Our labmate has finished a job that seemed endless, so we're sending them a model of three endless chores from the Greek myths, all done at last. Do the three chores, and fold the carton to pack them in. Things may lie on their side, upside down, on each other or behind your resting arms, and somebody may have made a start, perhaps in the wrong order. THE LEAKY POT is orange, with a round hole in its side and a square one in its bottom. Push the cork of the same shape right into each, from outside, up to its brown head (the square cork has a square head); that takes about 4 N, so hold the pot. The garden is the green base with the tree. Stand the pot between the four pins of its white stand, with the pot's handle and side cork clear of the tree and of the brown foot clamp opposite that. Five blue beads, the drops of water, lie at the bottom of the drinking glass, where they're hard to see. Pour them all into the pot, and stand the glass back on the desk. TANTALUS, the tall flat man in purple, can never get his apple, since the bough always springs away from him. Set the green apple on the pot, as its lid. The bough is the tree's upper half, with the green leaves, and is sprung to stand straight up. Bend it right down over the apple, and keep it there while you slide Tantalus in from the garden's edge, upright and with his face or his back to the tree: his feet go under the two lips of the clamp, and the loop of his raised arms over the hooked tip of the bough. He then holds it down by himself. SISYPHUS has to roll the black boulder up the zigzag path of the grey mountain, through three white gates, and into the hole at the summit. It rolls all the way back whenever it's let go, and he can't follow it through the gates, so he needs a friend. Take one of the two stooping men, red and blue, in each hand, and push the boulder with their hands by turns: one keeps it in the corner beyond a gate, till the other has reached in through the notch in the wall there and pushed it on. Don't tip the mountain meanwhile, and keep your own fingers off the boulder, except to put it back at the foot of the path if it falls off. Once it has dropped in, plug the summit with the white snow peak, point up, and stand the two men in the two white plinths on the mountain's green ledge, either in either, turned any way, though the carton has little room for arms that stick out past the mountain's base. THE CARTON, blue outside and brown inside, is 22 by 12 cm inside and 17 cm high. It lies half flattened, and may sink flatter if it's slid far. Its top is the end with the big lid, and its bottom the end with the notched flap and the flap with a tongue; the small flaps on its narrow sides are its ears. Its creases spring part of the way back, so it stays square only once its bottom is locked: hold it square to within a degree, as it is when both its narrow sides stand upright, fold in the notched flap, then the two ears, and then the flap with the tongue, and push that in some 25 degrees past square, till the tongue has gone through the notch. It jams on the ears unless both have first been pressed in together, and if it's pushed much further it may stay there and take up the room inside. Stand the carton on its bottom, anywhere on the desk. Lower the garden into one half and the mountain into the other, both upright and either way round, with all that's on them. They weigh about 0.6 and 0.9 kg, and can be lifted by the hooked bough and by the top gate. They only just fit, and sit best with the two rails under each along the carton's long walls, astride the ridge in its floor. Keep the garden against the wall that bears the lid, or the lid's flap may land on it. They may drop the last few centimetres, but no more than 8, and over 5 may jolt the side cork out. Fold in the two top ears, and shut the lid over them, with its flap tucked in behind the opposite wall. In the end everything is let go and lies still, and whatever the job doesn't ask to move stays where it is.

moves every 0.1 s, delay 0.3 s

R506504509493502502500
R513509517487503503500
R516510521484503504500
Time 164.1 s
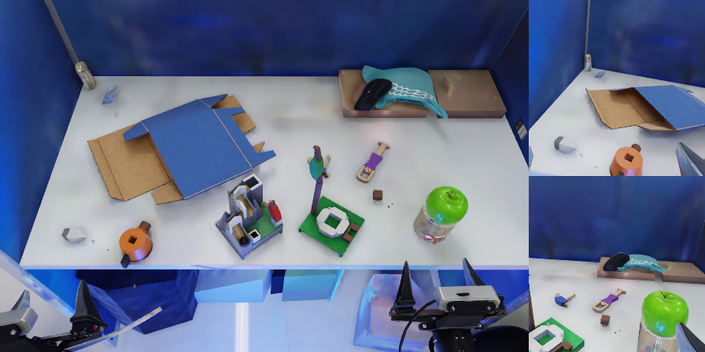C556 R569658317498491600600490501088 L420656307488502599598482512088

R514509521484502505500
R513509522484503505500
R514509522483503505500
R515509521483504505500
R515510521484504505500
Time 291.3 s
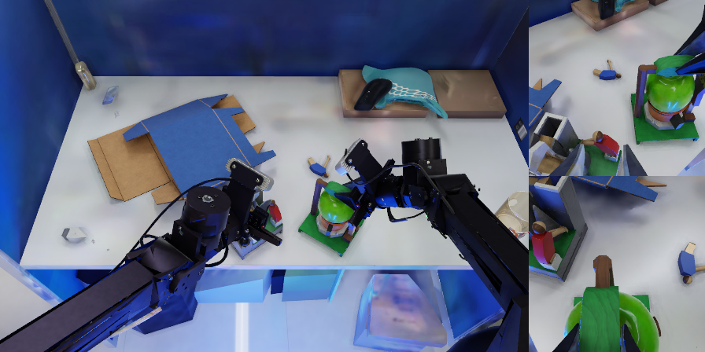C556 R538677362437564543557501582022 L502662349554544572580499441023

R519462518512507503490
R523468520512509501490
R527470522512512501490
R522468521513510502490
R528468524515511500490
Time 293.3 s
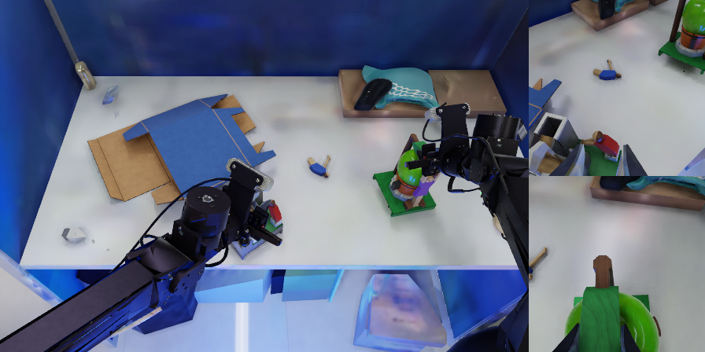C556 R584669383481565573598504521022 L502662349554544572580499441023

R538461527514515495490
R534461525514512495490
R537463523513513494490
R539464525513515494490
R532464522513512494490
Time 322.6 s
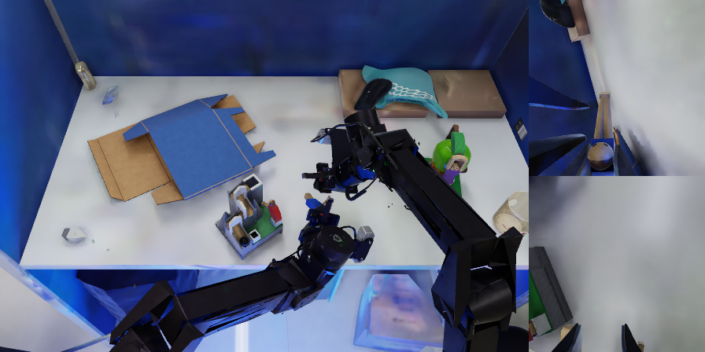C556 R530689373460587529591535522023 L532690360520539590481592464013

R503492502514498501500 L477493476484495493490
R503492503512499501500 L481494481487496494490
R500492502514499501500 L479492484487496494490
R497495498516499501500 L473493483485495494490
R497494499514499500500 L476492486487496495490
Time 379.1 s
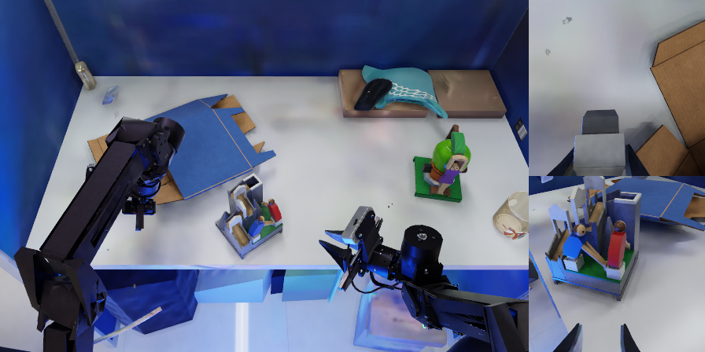C556 R529688342418525552554501584021 L435688362461591513491482598025

R498498499 L536502511507491481490
R499498500 L537498510507491481490
R499498500 L538495510507492480490
R499498499 L539491510506492479490
R499498499 L539490509506493479490
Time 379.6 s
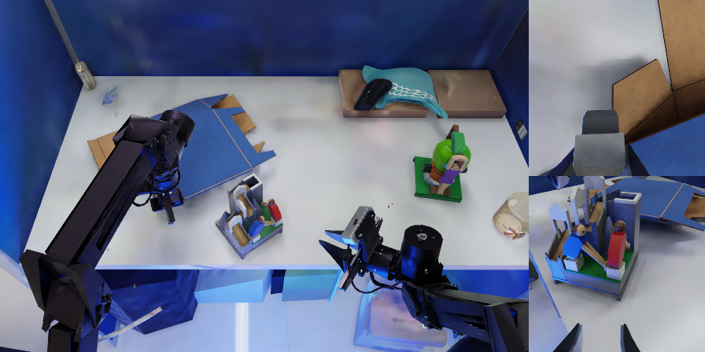C556 R529688342418525552554501584021 L451688366485597520472476593025

R498498499 L540488508505493479490
R498498499 L541487508504494478490
R499498500 L541484507503495478490
R499498500 L540481506503495477490
R499498499 L527486504503497484490
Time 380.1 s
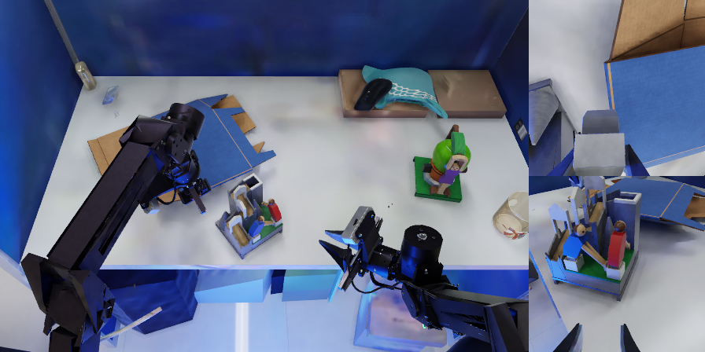C556 R529688342418525552554501584021 L467684371510595529454478586025

R498498499 L528485503502498484490
R498498499 L533482503501498482490
R499498500 L542477501500498477490
R499498500 L544474500500499476490
R498498499 L530486501500499483490
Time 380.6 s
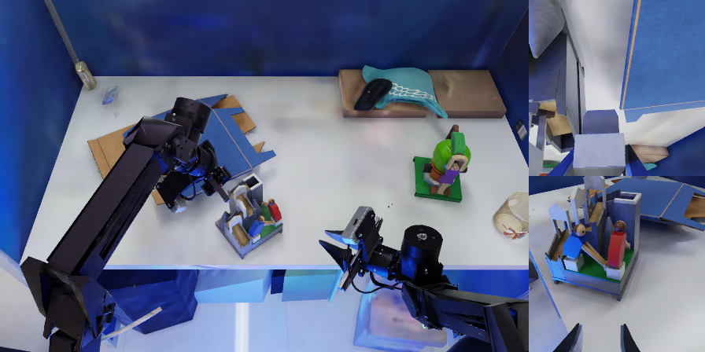C556 R529688342418525552554501584021 L479678373529589535444486582025

R498498499 L517498502500500491490
R499498500 L509506502500500496490
R499498500 L508506502501501497490
R499498499 L508506502501501497490
R498498499 L508504502501501497490
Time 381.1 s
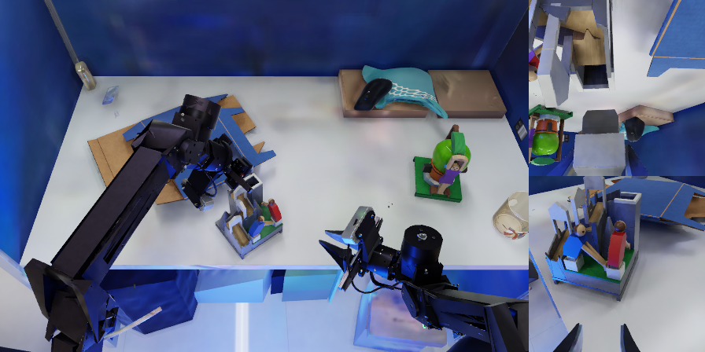C556 R529688342418525552554501584021 L493672374549579537440500580025

R498498499 L508504502501501497490
R499498500 L507502501500501497490
R499498500 L505500501
R498498499 L504500501
R498498499 L504500501
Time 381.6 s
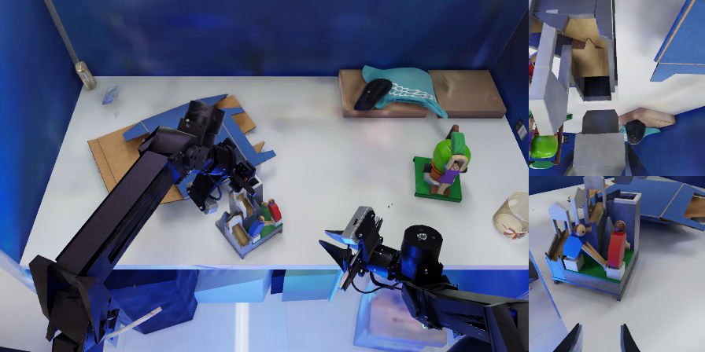C556 R529688342418525552554501584021 L495676374549578538439500580025

R499498500 L504500501
R499498500 L504500501
R499498499 L504500501
R498498499 L503500501
R498498499 L502501501
R499498500
R499498500
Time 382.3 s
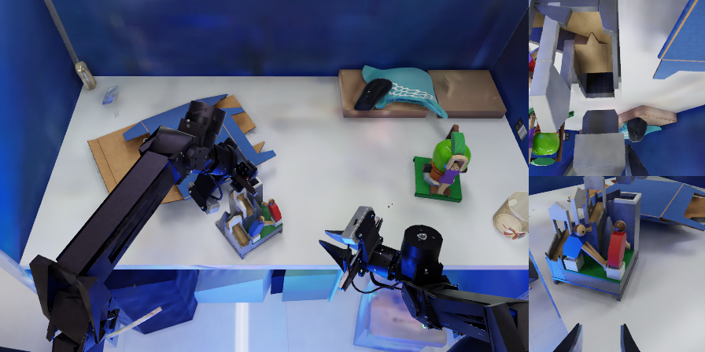C556 R529688342418525552554501584021 L496675374551577537440501580025

R499498499
R498498499
R498498500
R499498499
R499498500
R498498499
R498498499
R499498500
R499498500
R499498499
R498498499
R498498499
R499498500
R499498500
R498498499
R498498499 L500501500500501501490
R499498500 L501503499499501502490
R499498500 L501506498498501503490
R499498499 L500507497498501504490
R498498499 L499508497499501504490
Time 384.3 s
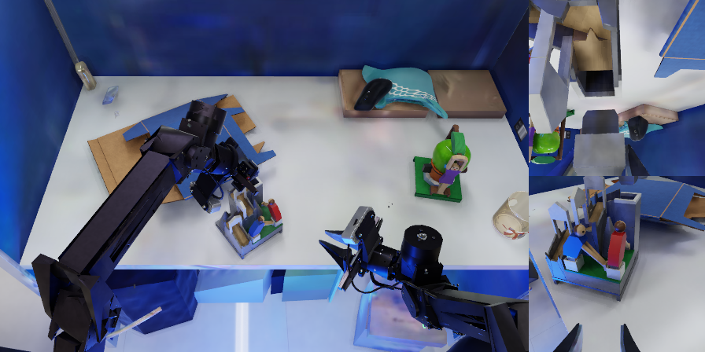C556 R529688342418525552554501584021 L496675375552577537440501580025

R498498500 L499508498
R499498500 L499507499
R499498500 L499508500
R498498499 L499509500
R498498499 L499507499
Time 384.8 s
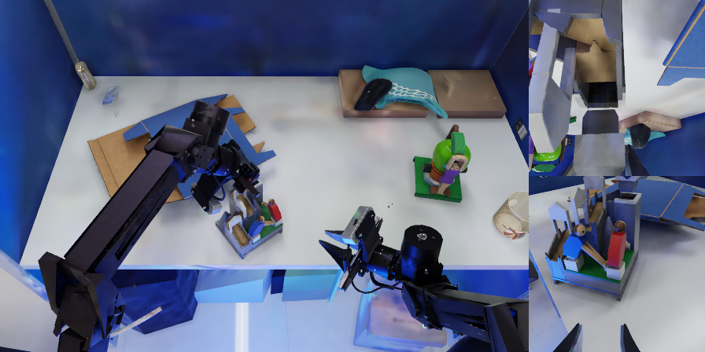C556 R529688342418525552554501584021 L497678375550579535441502581025

R499498500 L499505500
R499498500 L499506500
R499498499 L499504500
R498498499
R498498499 L499498500
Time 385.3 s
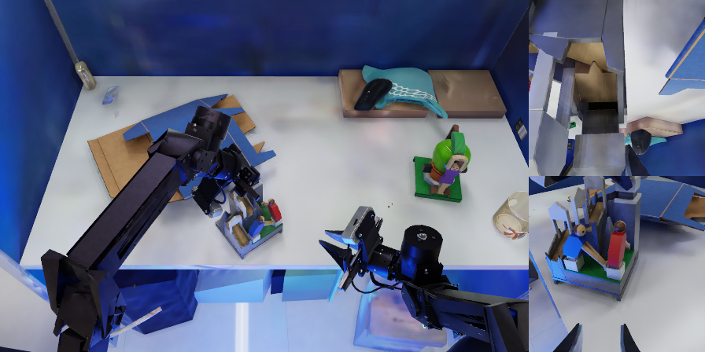C556 R529688342418525552554501584021 L497681375550580534441502581025

R499498500 L499498500
R499498500 L498498500
R498498499 L499498500
R499498499 L499498500
R499498500 L498498500
R498498499 L498497500
R498498499 L499497500
R499498500 L499497500
R499498500 L499497500
R498498499 L498497500
R499498499 L499497500
R499498500 L499497500
R498498499 L499497500
R498498499 L499497500
R499498500 L498497500
R499498500 L499498500
R499498499
R498498499
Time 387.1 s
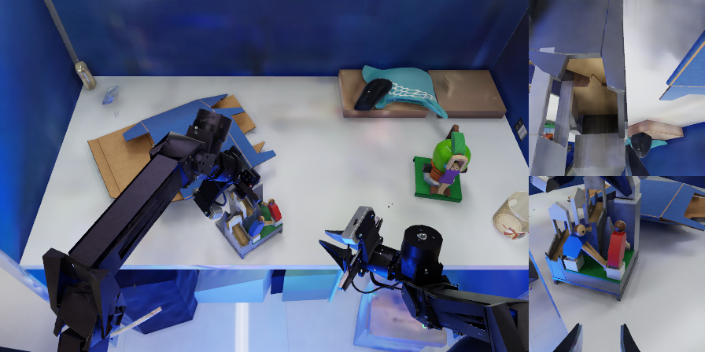C556 R529688342418525552554501584021 L497683375549580534441501581025

R498498499
R499498500
R499498500
R498498499
R498498499
R499498500 L499500500500500500514
R499498500 L499500500500500500509
R499498499 L499499500500500500507
R498498499
R498498499
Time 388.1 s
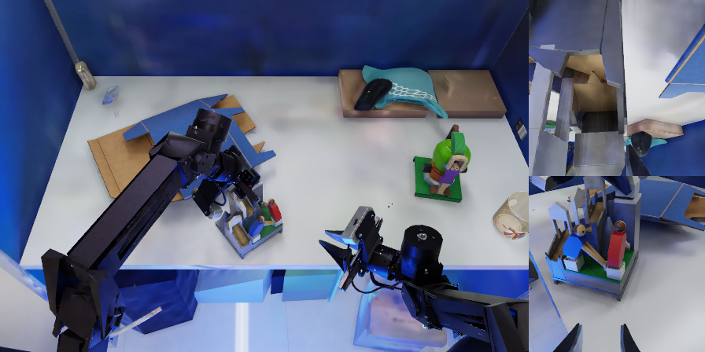C556 R529688342418525552554501584021 L497682374549580535441501581026

R499498500
R499498500
R498498499
R498498499 L497491496
R499498500 L493481494
R499498500 L489473491
R499498500 L487474489501500498500
R499498499 L484484483502500496500
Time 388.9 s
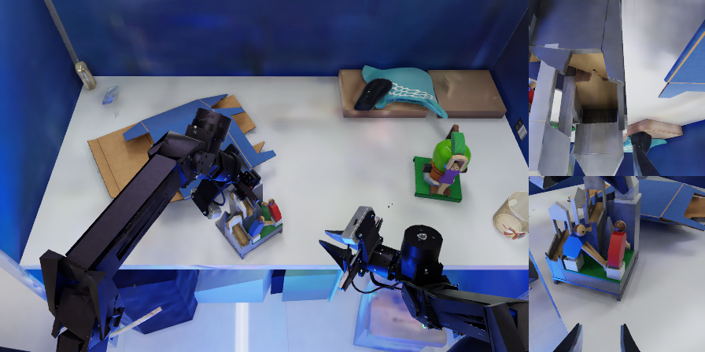C556 R529688342418525552554501584021 L496682374549580535441500581035

R498498499 L484494481502500495500
R498498500 L487497485503500494500
R499498500 L494498494503500496500
R499498500 L496498495503501496500
R498498499 L495499493502501497500
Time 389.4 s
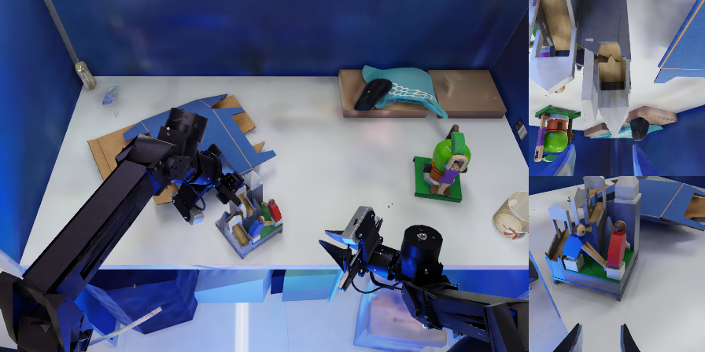C556 R529688342418525552554501584021 L489672367551578537441501580035

R498498499 L495498492502501496500
R499498500 L496498495502500497500
R499498500 L497500496502500497500
R499498499 L497500496502500497500
R498498499 L497500496501500497500
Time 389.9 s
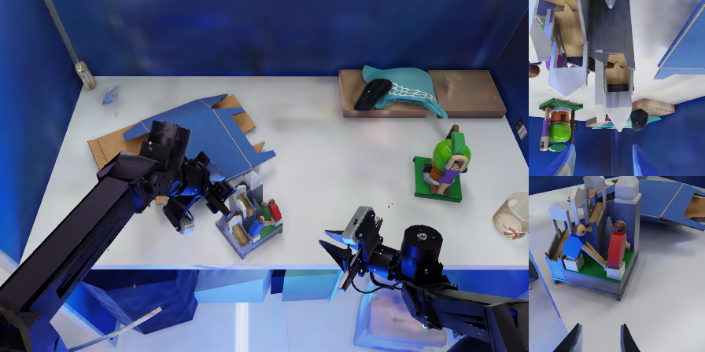C556 R529688342418525552554501584021 L485671362554574540440500580035

R498498499 L497499496501501497500
R499498500 L499500497
R499498500 L501500499512515507493
R498498499 L502500500524528515493
R498498499 L502501500531537520500
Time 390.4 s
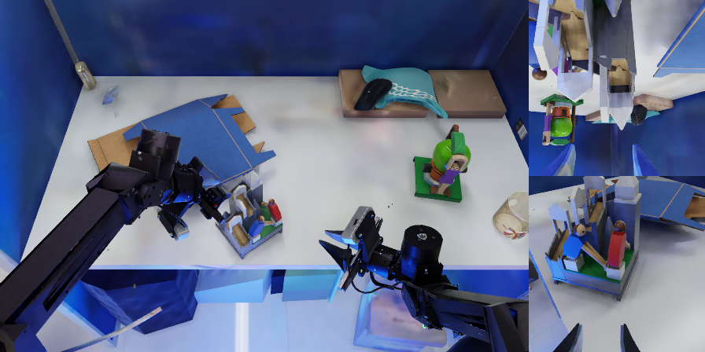C556 R529688342418525552554501584021 L483671360556571542440500580035

R499498500 L502501500533539522500
R499498500 L502501500533540522500
R499498499 L502501501533540522500
R499498499 L502501501533540523500
R498498499 L501501501533540523500
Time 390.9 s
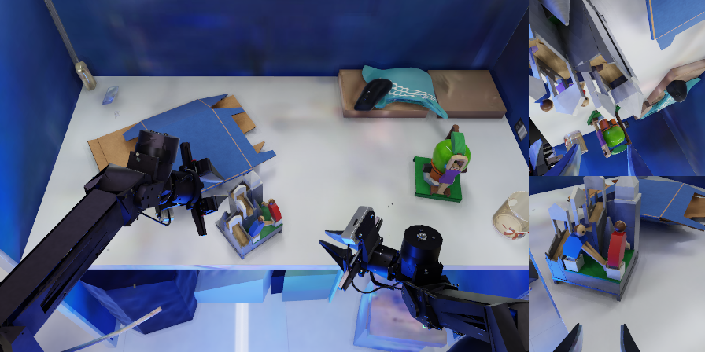C556 R529688342418525552554501584021 L483670359557570543486457589028

R498498499 L501503501532540523500
R499498499 L501504501532540523500
R499498500 L501504501532540523500
R498498499 L501504501533540523500
R499498499 L502503501533540523500
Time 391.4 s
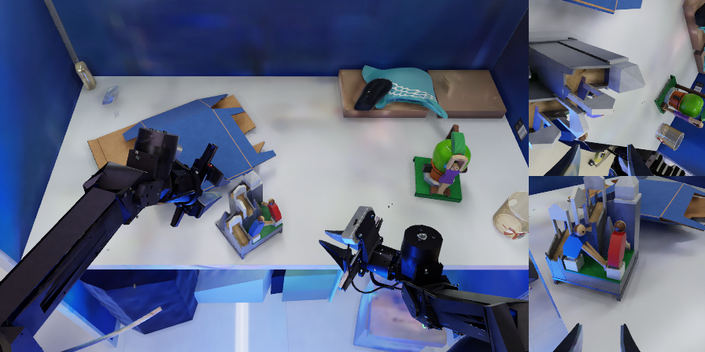C556 R529688342418525552554501584021 L483670359557570542553429546028

R499498500 L502503501533540523500
R498498499 L501503501533540523500
R498498499 L501503502533540523500
R499498500 L501503502533540523500
R499498500 L501503502533540523500
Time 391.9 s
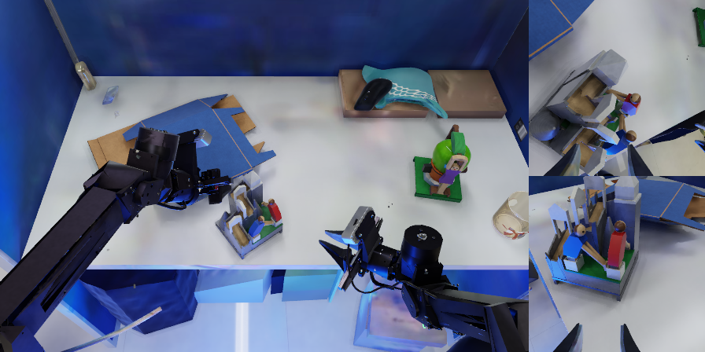C556 R529688342418525552554501584021 L482670359557571542582451471028

R498498499 L501503502521526515500
R498498499 L501503501509512507500
R499498500 L501503501502503502500
R499498500 L502504501
R499498499 L502504502
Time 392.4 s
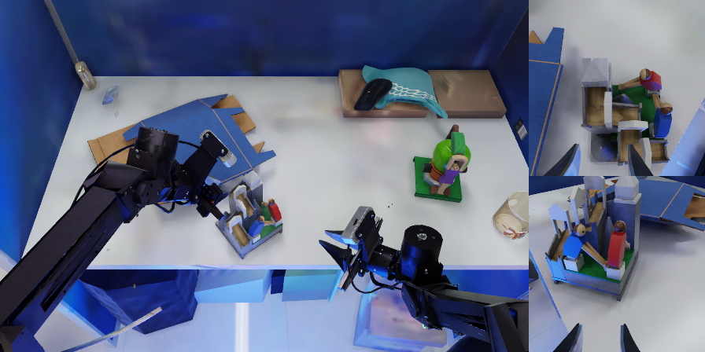C556 R529688342418525552554501584021 L482670359557571542561498421028

R498498499 L502504501
R498498499 L501503501
R499498500 L501504502
R499498500 L502504502
R499498499 L501504501
R498498499 L501504501
R498498499 L502503502
R499498500 L502503502
R499498500 L501503502
R498498499 L501504501
R499498499 L502504501
R499498500 L502504502
R498498500 L501504502
R498498499 L501504501
R499498499 L502503501
R499498500 L502503502
R499498500 L501504502
R498498499 L501503501
R498498499 L502504501
R499498500 L501504501
R499498500 L508512506
R498498499 L514519509
R498498499 L513518509
R499498500 L511514508
R499498500 L510513509
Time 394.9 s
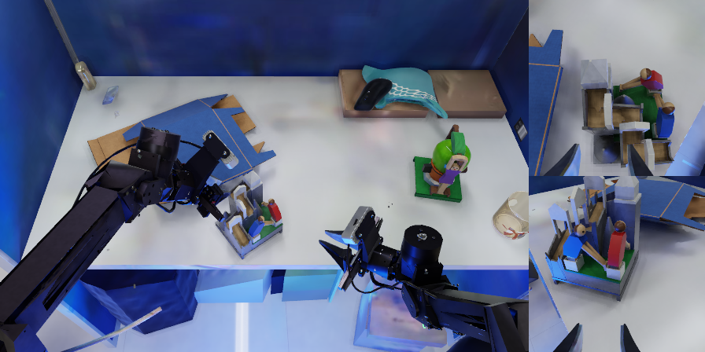C556 R529688342418525552554501584021 L483672360557571541559499419028

R498498499 L510514508
R498498499 L509511507
R499498500 L507508507
R499498500 L507507506
R499498499 L507507506
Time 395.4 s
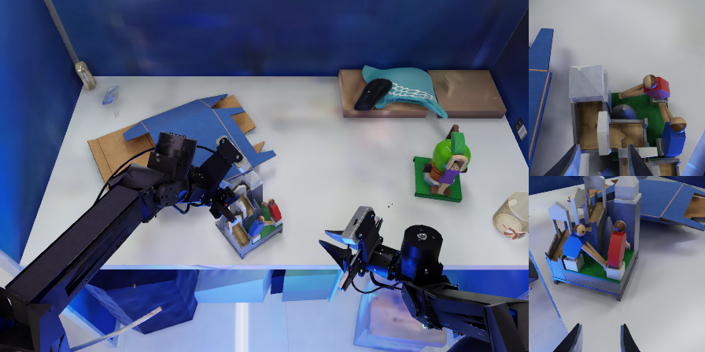C556 R529688342418525552554501584021 L487678363557572541559499419028

R498498499 L507507506
R498498499 L507508506
R499498500 L506506505
R499498500 L504504503501500499472
R498498499 L503502502501500499472
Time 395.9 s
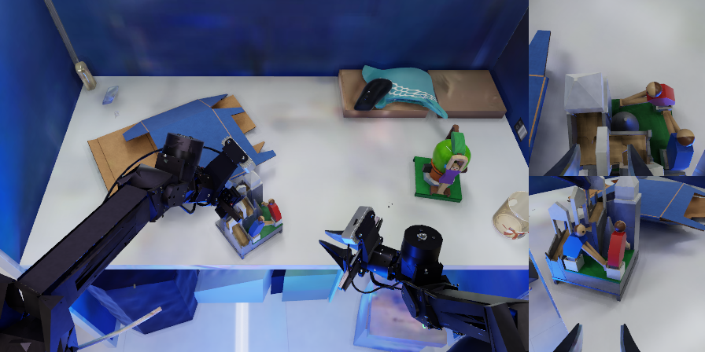C556 R529688342418525552554501584021 L490681365557572541559499419028

R498498499 L502503502500500499486
R499498500 L501502502500499499495
R499498500 L502502502500500499495
R499498499 L502502502500500499495
R498498499 L502502502
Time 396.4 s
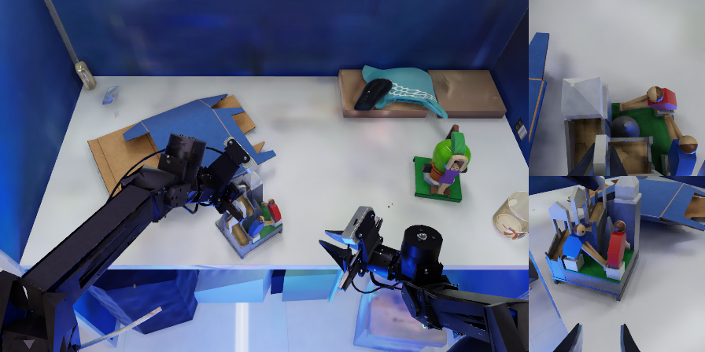C556 R529688342418525552554501584021 L490681365557571541559500419006

R498498499 L502502502
R499498500 L502502502
R499498500 L502502502
R499498499 L502502502
R498498499 L502501501
R498498499 L502501501
R499498500 L502502501
R499498500 L502501501
R498498499 L501501502
R498498499 L501501502
R499498500 L502501501
R499498500 L502501501
R499498499 L502502501
R499498499 L501501502
R498498499 L501501502
R498498500 L502501501
R499498500 L502501501
R499498500 L501501501
R498498499 L501501501
R498498499 L502501501
R499498500 L502502501
R499498500 L501502502
R499498499 L501501502
R498498499 L502501501
R498498499 L506487504503501496495
R499498500 L509473507506502493495
R499498500 L511461507507503492495
R499498499 L512449506509503491495
R498498499 L509437504509502491495
R498498499 L507429503509501490495
R499498500 L494428496509495491495
R499498500 L483431491509490491495
R499498499 L475440489508486492495
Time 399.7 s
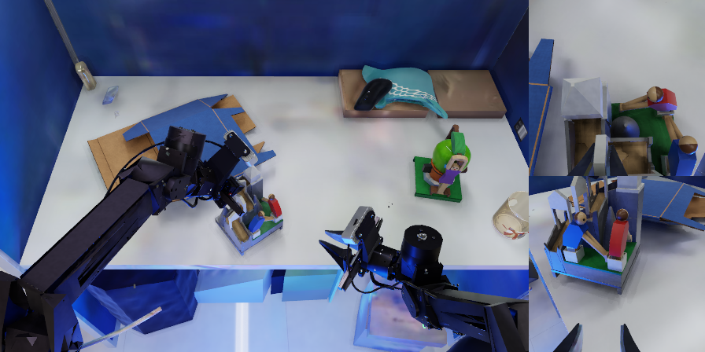C556 R529688342418525552554501584021 L491676366557571541559499419006

R498498499 L473448490508485493495
R498498500 L483458496508489494495
R499498500 L482458497508489493495
R499498500 L477455498509487493495
R498498499 L484456498510490493495
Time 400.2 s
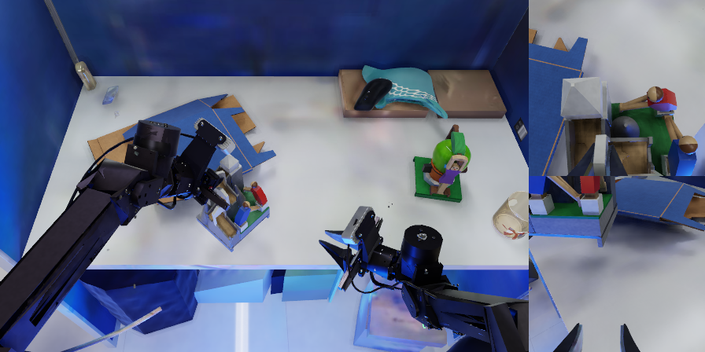C556 R529688342418525552554501584021 L480661360549570552573499432006

R498498499 L480458502511489493495
R499498500 L473463504510487493495
R499498500 L479465504510489494495
R499498499 L475466508511488495495
R498498499 L470467509511487495495
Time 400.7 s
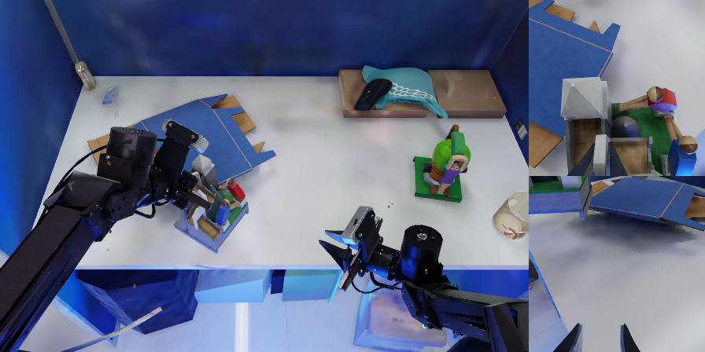C556 R529688342418525552554501584021 L469657356539570560584498446006

R498498499 L476467508511490494495
R499498500 L472467510512488495495
R499498500 L469468510512487496495
R499498499 L474468509512489496495
R499498499 L471467510513487496495
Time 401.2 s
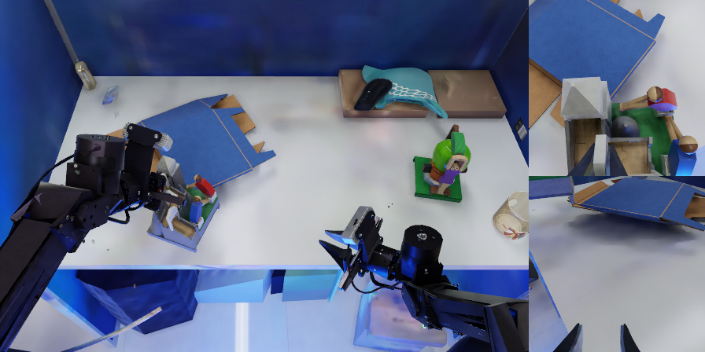C556 R529688342418525552554501584021 L455656355527571566593498463006

R498498499 L468468511513486496495
R498498499 L473468511513488496495
R499498500 L470467512513488497495
R499498500 L466467512513487498495
R499498499 L471467512514488498495
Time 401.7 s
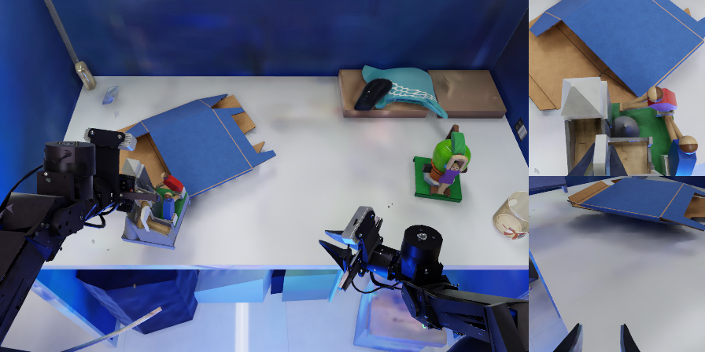C556 R529688342418525552554501584021 L440657355514571569598498482006

R499498499 L468470512513488499495
R498498499 L465471513513488498495
R498498500 L470470513514490498495
R499498500 L468472514514490500495
R499498500 L465474515514490500495
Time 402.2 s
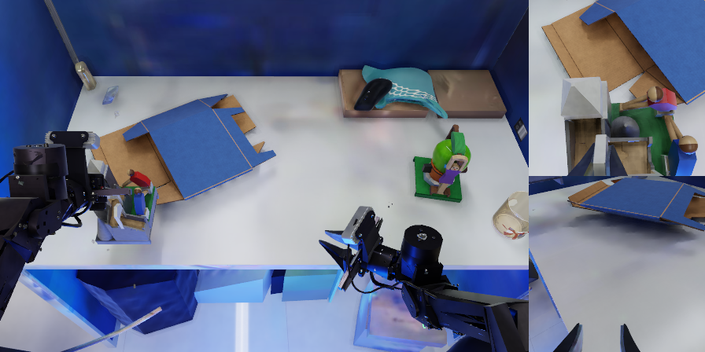C556 R529688342418525552554501584021 L425658355500571571600499501006

R498498499 L472473516513492500495
R498498499 L469474517513491501495
R499498500 L466476517513491501495
R499498500 L472473517514493501495
R499498500 L468473517514492502495
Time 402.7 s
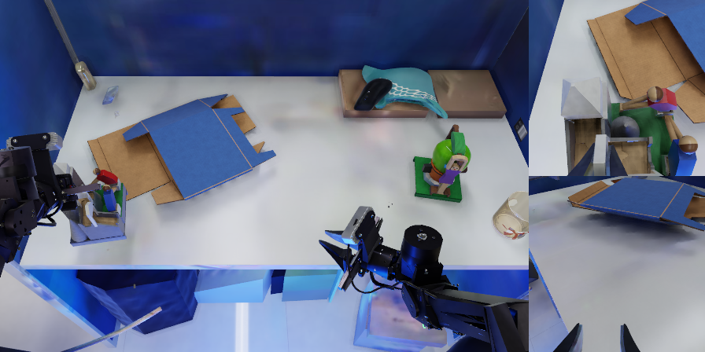C556 R529688342418525552554501584021 L409660356490570570599499516006

R498498499 L464475517513491502495
R498498499 L470474516513492502495
R499498500 L469477516513492503495
R499498500 L468479518514492503495
R498498499 L477486519514495503495
